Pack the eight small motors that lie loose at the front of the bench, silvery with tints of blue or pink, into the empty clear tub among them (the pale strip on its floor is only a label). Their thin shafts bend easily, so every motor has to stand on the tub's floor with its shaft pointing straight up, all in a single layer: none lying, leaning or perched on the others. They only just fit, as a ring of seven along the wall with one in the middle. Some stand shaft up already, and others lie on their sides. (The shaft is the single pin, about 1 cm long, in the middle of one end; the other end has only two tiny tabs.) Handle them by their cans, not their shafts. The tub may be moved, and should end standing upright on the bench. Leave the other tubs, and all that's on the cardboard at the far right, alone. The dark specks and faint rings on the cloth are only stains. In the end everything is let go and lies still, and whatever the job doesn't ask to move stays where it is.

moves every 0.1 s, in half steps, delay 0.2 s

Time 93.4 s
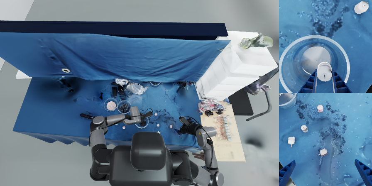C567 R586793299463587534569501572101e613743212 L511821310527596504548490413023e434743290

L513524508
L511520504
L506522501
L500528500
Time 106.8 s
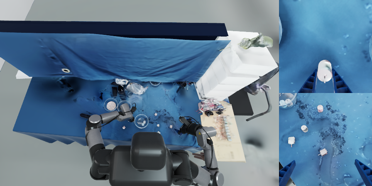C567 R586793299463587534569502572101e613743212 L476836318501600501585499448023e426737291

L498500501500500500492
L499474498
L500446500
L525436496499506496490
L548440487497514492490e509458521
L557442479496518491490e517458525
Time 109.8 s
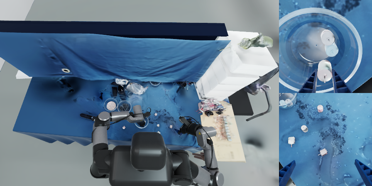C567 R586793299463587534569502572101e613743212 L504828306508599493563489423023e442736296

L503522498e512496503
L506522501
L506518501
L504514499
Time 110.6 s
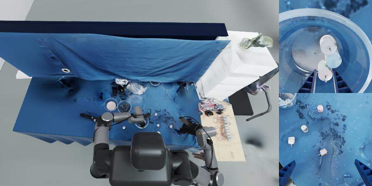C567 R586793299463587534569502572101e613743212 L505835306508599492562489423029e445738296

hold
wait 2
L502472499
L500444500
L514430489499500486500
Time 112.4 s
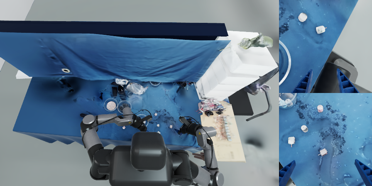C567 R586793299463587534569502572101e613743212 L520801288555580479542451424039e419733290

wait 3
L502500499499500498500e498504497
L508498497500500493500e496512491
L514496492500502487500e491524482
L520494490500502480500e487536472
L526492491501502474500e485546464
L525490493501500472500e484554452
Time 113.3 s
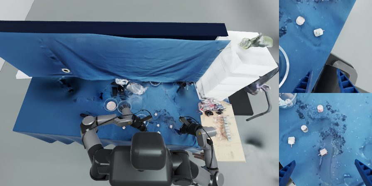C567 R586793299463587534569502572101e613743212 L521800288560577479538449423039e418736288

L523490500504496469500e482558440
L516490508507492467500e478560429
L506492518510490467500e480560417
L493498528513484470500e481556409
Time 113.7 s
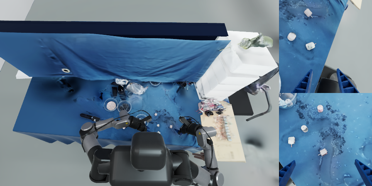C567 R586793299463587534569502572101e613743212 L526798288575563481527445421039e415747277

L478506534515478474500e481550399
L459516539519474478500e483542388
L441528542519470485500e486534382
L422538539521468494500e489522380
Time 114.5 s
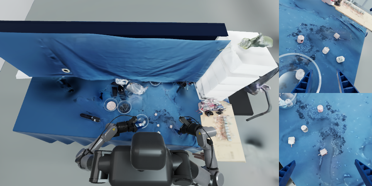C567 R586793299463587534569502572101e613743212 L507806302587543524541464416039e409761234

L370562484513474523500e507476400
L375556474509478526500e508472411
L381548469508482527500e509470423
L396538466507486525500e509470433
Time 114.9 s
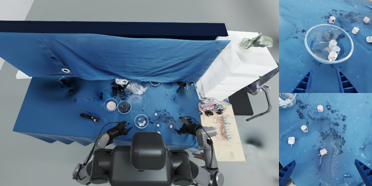C567 R586793299463587534569502572101e613743212 L481819302573550545560483422039e410758213

L415530467505488519500e509472446
L437522473504492515500e507478462
L461514482500494510500e503486478
L484504492e503494490
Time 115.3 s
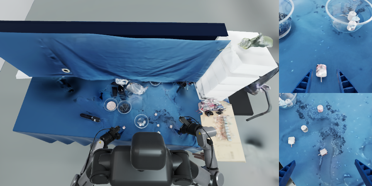C567 R586793299463587534569502572101e613743212 L463825296561558554568496427039e411753201

L497498500
L498500501
hold
hold
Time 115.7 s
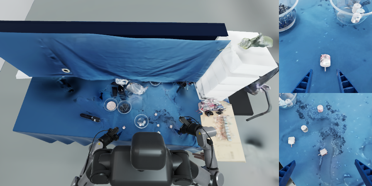C567 R586793299463587534569502572101e612743212 L459827294557561555570499429039e412751198

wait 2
R497502500e500502500
R492512496501496504500e494506495
R482524489502492509500e486512488
R474536482501492514500e477518480
R467542477505492519500e471524475
R463548475507492522500e463526468
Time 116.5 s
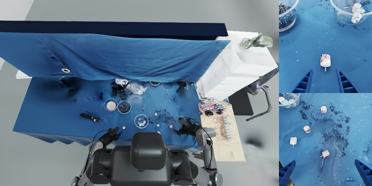C567 R584796298458584533566503575101e610745210 L458827294557561555570499429039e412751198

R458554471507494522500e457526467
R454556469510496523500e453526465
R451554469513496523500e448524464
R451554469513500520500e446522466
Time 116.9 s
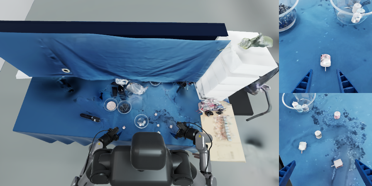C567 R576806293444575535560507580101e603750204 L458827294557561555570499429039e412751198

R451552469515504519500e443520465
R453550468513504518500e443516468
R457548470512506513500e447514473
R461542475511508512500e449510476
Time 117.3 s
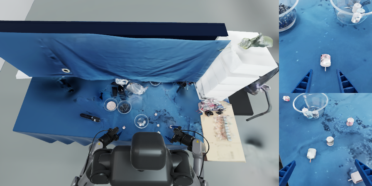C567 R566816288434561543558506581101e592755197 L458827294557561555570499429039e412751198

R465536477510508510500e454508479
R471530482508508507500e462504483
R476522485505506504500e473502488
R486512491e484500492
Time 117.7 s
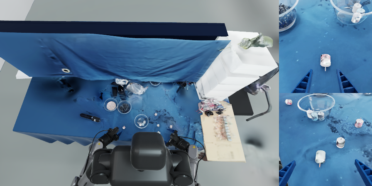C567 R558824283432552552561502579101e582757192 L458827294557561555570499429039e412751198

R495504496e493500498
hold
hold
hold
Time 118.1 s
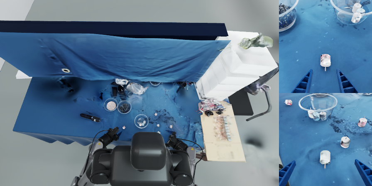C567 R556826282432550554563501578101e579757191 L458827294557561555570499429039e412751198

hold
R492504506500502500460
R482508513500506500460
R476508518501506502460
R484504512501502502473
R484504512500502500486e511498502
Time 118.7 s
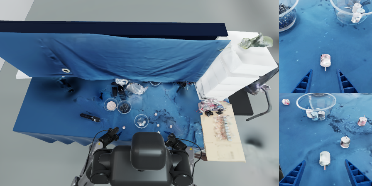C567 R554828283434551555565501576061e577758191 L458827294557561555570499429039e412751198

R482508516500504500500e511496502
R475508514500504500500
R484506509
R492510503
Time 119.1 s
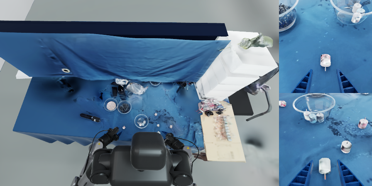C567 R551829286436551557567501574040e577758192 L458827294557561555570499429039e412751198

R500522503e514504512
R500528503e516506515
R499530498
R498528501
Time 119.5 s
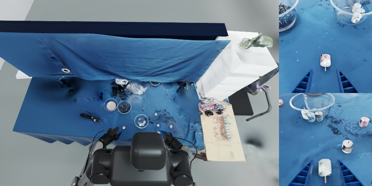C567 R549833287436550558568501573040e577759193 L458827294557561555570499429039e412751198

R498516501
R497510502
R498512501
R498506501501500502473e512500506
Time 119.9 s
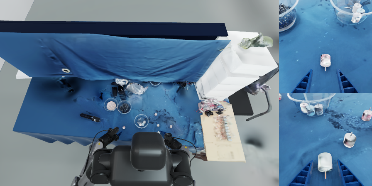C567 R549837287436551558568501574040e578760195 L458827294557561555570499429039e412751198

R498500501500500503473e514496502
R499502498500498500486
R500502500500500500491
R500502500499500498491
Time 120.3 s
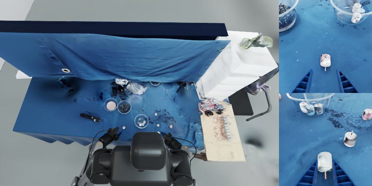C567 R549838287436550558568501574023e579761196 L458827294557561555570499429039e412751198

R500500500499500498491
R500472500
R502446499
R480438513509488496490
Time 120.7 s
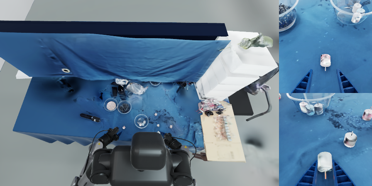C567 R549837287436550558568502574023e579760196 L458827294557561555570499429039e412751198

R459442526518476491490
R448440537520472490490
R449442539520470490490
R468462524512482496490
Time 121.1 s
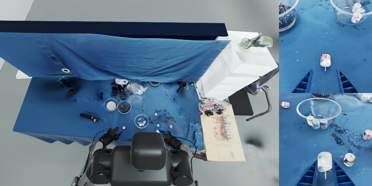C567 R544826290432549555559493580023e582758194 L458827294557561555570499429039e412751198

R489486508504496499490
hold
hold
hold
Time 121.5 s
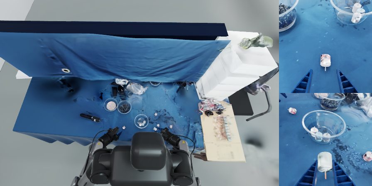C567 R539820294428548551551486585023e585759197 L458827294557561555570499429039e412751198

hold
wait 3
R494498502502496499490e502502506
R476496508509486496490e505508516
R454490515520472490490e510514533
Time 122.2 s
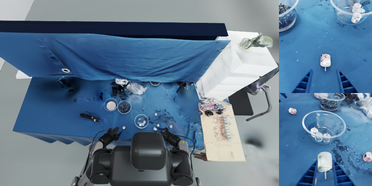C567 R539820294428548551550485585023e585759198 L458827294557561555570499429039e412751198

R433488521529460485490e513520548
R417482523538450481490e516522564
R406480521547442477490e517522575
R400478518557434472490e517520588
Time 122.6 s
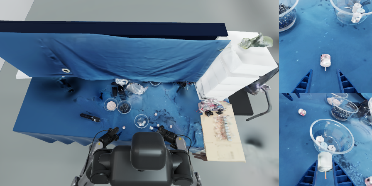C567 R528819297422547542528467590023e587762205 L458827294557561555570499429039e412751198

R401480512563426470490e515516599
R408484507569422468490e513510606
R421490505572420466490e511502610
R436496501573418464490e510492613
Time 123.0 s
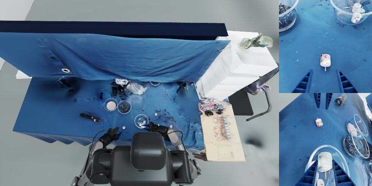C567 R508815300417551521475430567023e590765223 L458827294557561555570499429039e412751198

R454502505575418463490e509484611
R472508509573420464490e505476606
R488512517571422464490e502468602
R503514523567426462490e501462594
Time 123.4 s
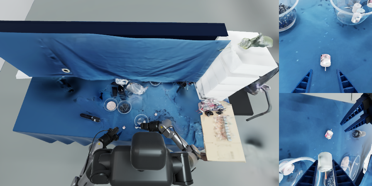C567 R495815300425566505434425495023e592764245 L458827294557561555570499429039e412751198

R513512530561432464490e500460586
R519510535553438467490e498460574
R523508537544448472490e498462560
R524504535536460475490e498466547
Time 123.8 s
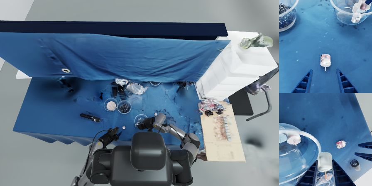C567 R496818304442582504439461431023e592757263 L458827294557561555570499429039e412751198

R522502529525470481490e500474533
R513500518514482489490e500484520
R507500510506494495490e502492509
R502500503
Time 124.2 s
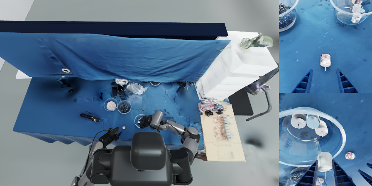C567 R500819310454588510457487411023e591751271 L458827294557561555570499429039e412751198

hold
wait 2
R498510504500492500490
R495522506500486500490
R492522506500488500490
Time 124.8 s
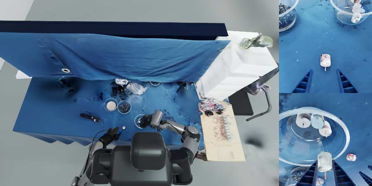C567 R500819310455589510459489410023e591750272 L458827294557561555570499429039e412751198

R491522504500486500490
R491524504500484500490
R494522505500488500490
R495524504498494501490
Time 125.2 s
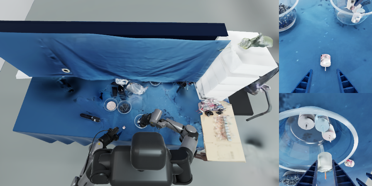C567 R499824311454589505471490405023e588750274 L458827294557561555570499429039e412751198

R498526501
R500528500
R500522497
R501522494
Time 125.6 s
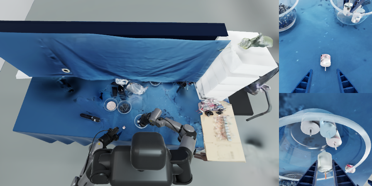C567 R498829312453588503475490404023e585751275 L458827294557561555570499429039e412751198

R502526493
R504522492
R504514495
R502506499500500500514
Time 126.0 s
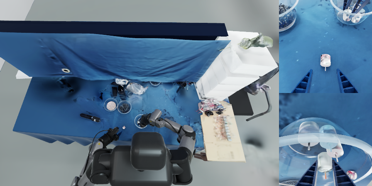C567 R498833312453588503475490404023e585753274 L458827294557561555570499429039e412751198

R499502498499500498506
hold
hold
hold
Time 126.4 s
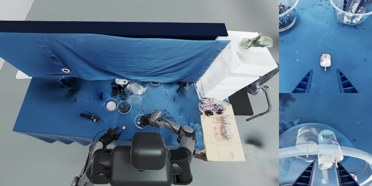C567 R499835311454589502475489404031e584753274 L458827294557561555570499429039e412751198

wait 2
R500474500
R500446500
R499412506503500500511
R499394506501500502511
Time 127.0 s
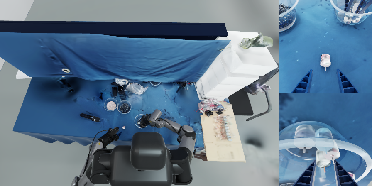C567 R499834310454589501475488404029e585753274 L458827294557561555570499429039e412751198

R498432507502498503506
R500478507
R502500499
hold
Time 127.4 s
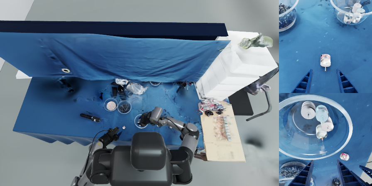C567 R499817311453588502475489404039e589747277 L458827294557561555570499429039e412751198

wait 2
R497500500498502501500e500502500
R488498494495508506500e501506494
R478496487490516513500e505510486
R465494481483524520500e507516480
R457490477478530527500e507520472
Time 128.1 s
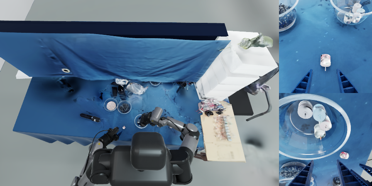C567 R497817310451587502471486405039e590748276 L458827294557561555570499429039e412751198

R453486475473536531500e509524466
R451480475467544535500e509528458
R450472480460550540500e511530452
R458468487455554544500e510530447
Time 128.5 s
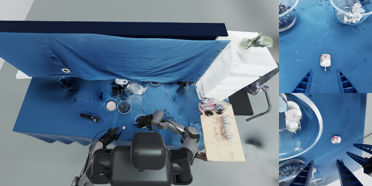C567 R488814306434575502454462419039e591752270 L458827294557561555570499429039e412751198

R466462498449558546500e511528442
R480462510443564548500e510528434
R497462522442566549500e510526430
R515466529439568552500e509522426
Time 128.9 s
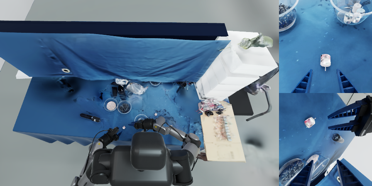C567 R480806305415552512448424462039e593758259 L458827294557561555570499429039e412751198

R535474539437572553500e508518421
R555484543436574554500e507514420
R578496544437574556500e506510418
R600510539440576556500e504504416
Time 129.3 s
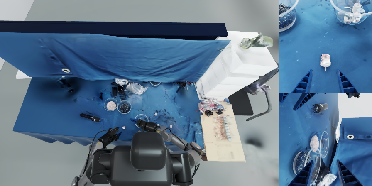C567 R484799314413529540480405524039e595762244 L458827294557561555570499429039e412751198

R620526532440578556500e503500418
R633540520444578555500e501494419
R644548504451576552500e498490421
R649554485456574548500e498486424
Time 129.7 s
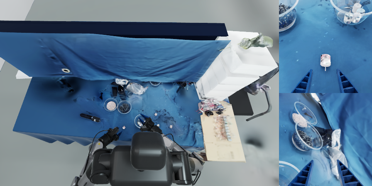C567 R507801322437522574543430557039e596762227 L458827294557561555570499429039e412751198

R653558470461574545500e496482428
R648560453466572541500e495480434
R640558439472570536500e494480439
R631552431477564530500e493478445
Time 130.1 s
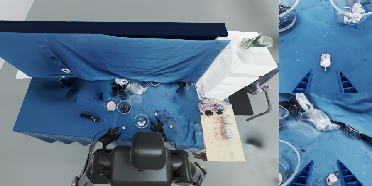C567 R535811320470530591586466539039e596760213 L458827294557561555570499429039e412751198

R617544426481558525500e495478451
R603536427486552521500e495478456
R584528432489544516500e495482464
R566522442491536512500e495484474
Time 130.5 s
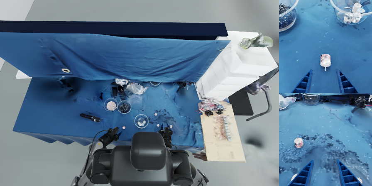C567 R565823304509544589600494493039e595755201 L458827294557561555570499429039e412751198

R546514458494524509500e497488480
R526508475496514505500e499492488
R512504489498506501500e499498496
hold
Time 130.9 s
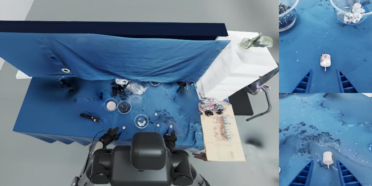C567 R577827294525550583596501471039e594752196 L458827294557561555570499429039e412751198

hold
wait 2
L508506507
L515512514
L519514518
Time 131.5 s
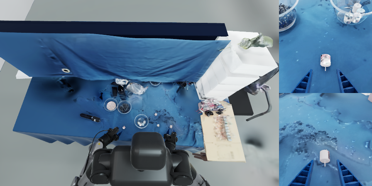C567 R578827293526550582595502469039e594752196 L458827294557561555570499429039e412752199

L519514518
L519514518
L520514520
L515510516
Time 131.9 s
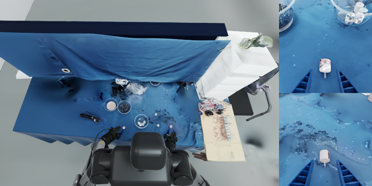C567 R578827293526550582595502469039e594752196 L462831297557561555570499429039e414755201

L507516510
L502524503
L501528502
L502518503
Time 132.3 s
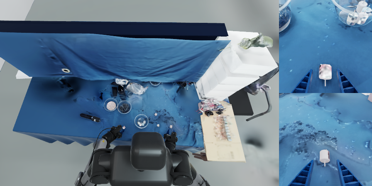C567 R578827293526550582595502469039e594752196 L464834299557561555570499429039e416758204

L502512503
L502512503
L501508502500502500475
L501502502502502499475
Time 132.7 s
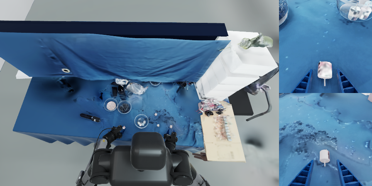C567 R578827293526550582595502469039e594752196 L464838299557561555570499429039e416759205

L501500502502500499487
L498500501500500500491
L498500501500500500491
L500500500500500500491
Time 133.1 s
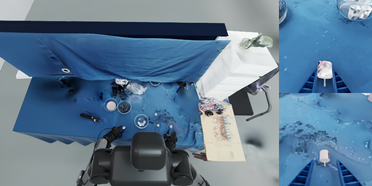C567 R578827293526550582595502469039e594752196 L464839300558560555570499428023e416760206

L500472500
L500444500
L500416500
L499400498
L498438501
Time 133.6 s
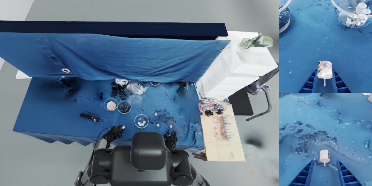C567 R578827293526550582595502469039e594752196 L465831300558560555570498429023e415757204

L497484500
hold
hold
hold
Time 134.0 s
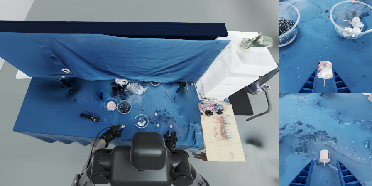C567 R578827293526550582595502469039e594752196 L464821300558560555570499428023e412754201

hold
L508500501501504502490e501504504
L529500505508516507490e500512517
L558498511514532512490e501522534
L584496514520548517490e501532554
L600494517530562523490e504538572
